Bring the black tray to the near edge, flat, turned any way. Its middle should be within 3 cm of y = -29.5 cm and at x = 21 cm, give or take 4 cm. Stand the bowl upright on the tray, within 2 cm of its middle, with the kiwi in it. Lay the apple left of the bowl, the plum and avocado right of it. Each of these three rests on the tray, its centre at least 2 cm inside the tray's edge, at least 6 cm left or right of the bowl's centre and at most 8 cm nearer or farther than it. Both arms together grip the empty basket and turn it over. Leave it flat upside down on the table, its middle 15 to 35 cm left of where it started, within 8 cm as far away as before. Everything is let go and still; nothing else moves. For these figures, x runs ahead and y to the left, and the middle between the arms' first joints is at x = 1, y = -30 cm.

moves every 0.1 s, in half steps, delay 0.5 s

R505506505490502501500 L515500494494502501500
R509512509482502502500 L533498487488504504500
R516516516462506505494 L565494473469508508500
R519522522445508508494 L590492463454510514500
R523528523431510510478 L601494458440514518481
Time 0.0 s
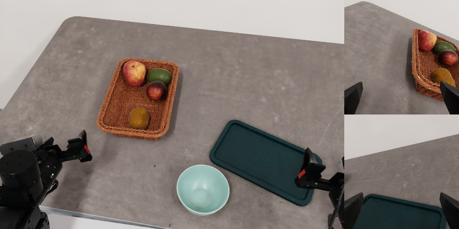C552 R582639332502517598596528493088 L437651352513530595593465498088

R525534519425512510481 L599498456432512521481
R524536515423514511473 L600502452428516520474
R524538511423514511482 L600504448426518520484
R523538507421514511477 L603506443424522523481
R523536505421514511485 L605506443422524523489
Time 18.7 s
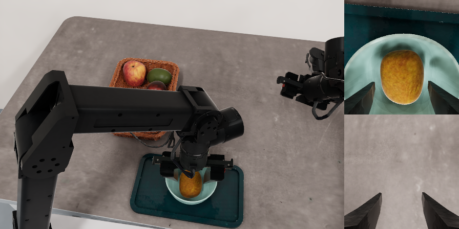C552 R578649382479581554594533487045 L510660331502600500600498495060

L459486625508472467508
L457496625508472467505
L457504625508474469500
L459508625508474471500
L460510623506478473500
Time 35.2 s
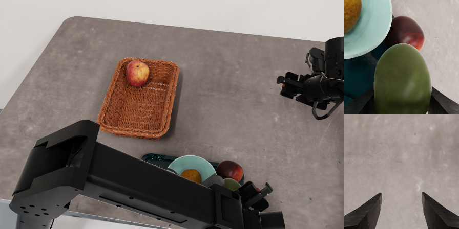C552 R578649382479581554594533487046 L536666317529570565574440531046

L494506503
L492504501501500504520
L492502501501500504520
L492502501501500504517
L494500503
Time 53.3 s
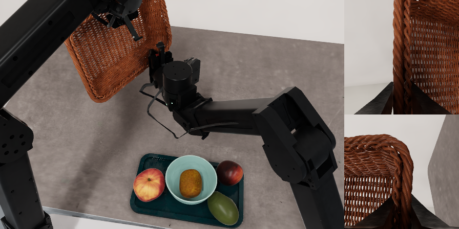C552 R483630408469490595489599507012 L467587396470542586532589468016

R511472505519514520490 L507476495523514505490
R512474502512508513490 L500476502514510496490
R512480500505504509490 L497478506509506493490
R510484499503502506535 L495480507507504491490
R510486499503502506535 L495482507507502489490
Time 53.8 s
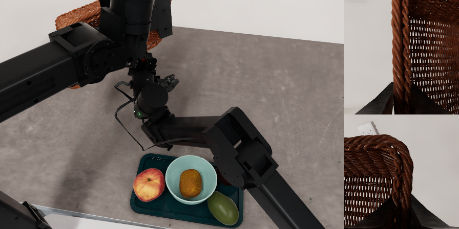C552 R478626411492460591467588535012 L471585390478512597503599488015

R511490492503502504527 L485482520507504489490
R515502492498504500507 L476480534508508487490
R522508471498504498500 L450496563509520489490
R530504452498504498500 L425512585511530490490
R553486448500504484500 L405532590513544494483
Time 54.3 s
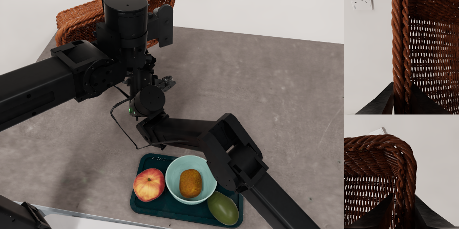C552 R478623411496454589463583541042 L471585390480509598498600490015

R568468452502500471500 L408544579516558498481
R582458467503502461500 L402562566516562502481
R597452485502506457500 L401580560515560506479
R602454492500510456500 L398590552515552508476
R588464492497506452500 L411584544517552506477
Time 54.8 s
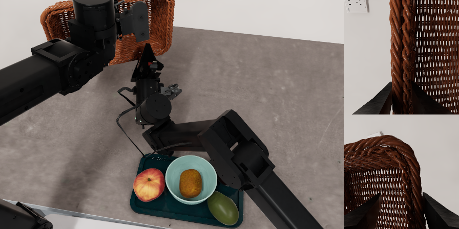C552 R483629405493461592471589536047 L459590404499507600502600493019

R570506492488502441500 L457556526522554497484
R566524495483502436500 L478546517522548497484
R568516497484502440500 L485536510518530498484
R566516495484502442500 L489530506512518496490
R548520495486502454500 L498530498505512495490
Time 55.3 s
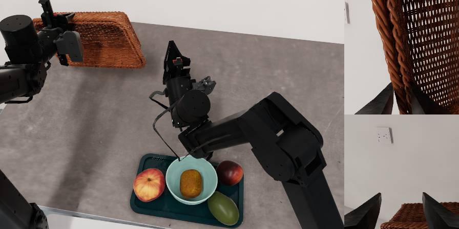C552 R504618399480465592505593536047 L431620421538505592499600495016

R532524498489502467500 L501540494499510494490
R514526500491500481500 L502534471491510493490
R508524501492500489500 L504536453483510494490
R506520501493502493500 L507540445471510494514
R506518501493502493500 L507540449465510493513
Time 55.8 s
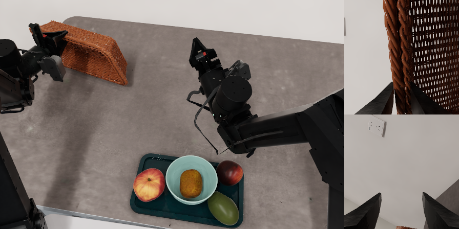C552 R518617397471480594538587531047 L426630425551496586497600506016

R506518501493504495500 L508534458463510493526
R506518501493502495500 L511512466471510494517
R506514501495502497500 L514496470477512495525
R504508501 L512496472477510495518
L513498474477510493526
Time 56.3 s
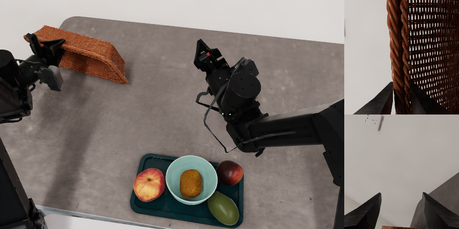C552 R519618397469483593543585530047 L424636417549504587498600497027

L511494478479510493517
L509510477467508494519
L508528473457508496511
L510548466449508495508
L509558464449506493500
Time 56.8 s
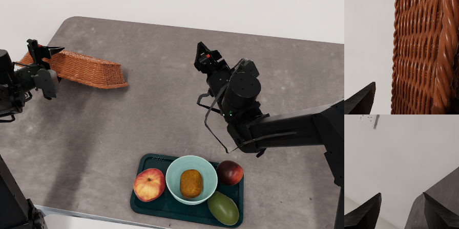C552 R519620397469486594545585528047 L425642411550525583498596472070

L511550460462506491500
L510540456476504489500
L510526458498504488500
L508520458511504488500
L509508460519504489500
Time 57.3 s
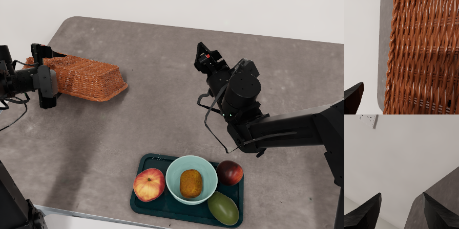C552 R519620397469486594545585527047 L424653406549552570495582443086

L510508454516506488500
L510492442510506486500
L509478432506504487500
L510450444504504487500
L513428462504506485500
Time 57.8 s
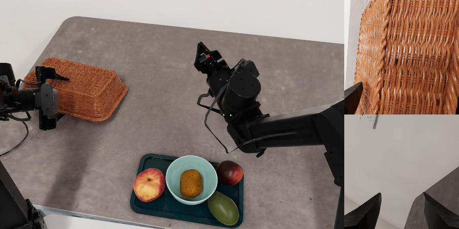C552 R519620397469486594545585527047 L424664395549557566494578438088

L516428482506508485500
L517442492504506485500
L516458498504506485500
L514466502506506487500
L512472502506504487500
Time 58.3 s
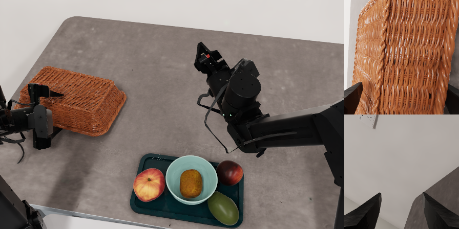C552 R519620397469486594545585527047 L423660382548555568494579440088

L513474504506504487500
L513474504506504487500
L513474504506504487500
L508478503505504489500
L505484503503502494500
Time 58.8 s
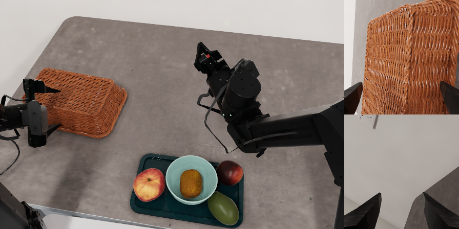C552 R519620397469486594545585527047 L423657381549555567494579439088

L504492501
hold
hold
hold
hold
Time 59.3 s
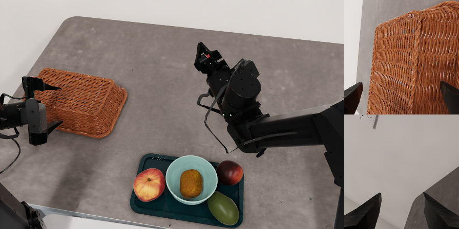C552 R519620397469486594545585527047 L424654381553551568497581441088

L497490492
L492480485
L486460470
L482446456
L487454461
L494470469
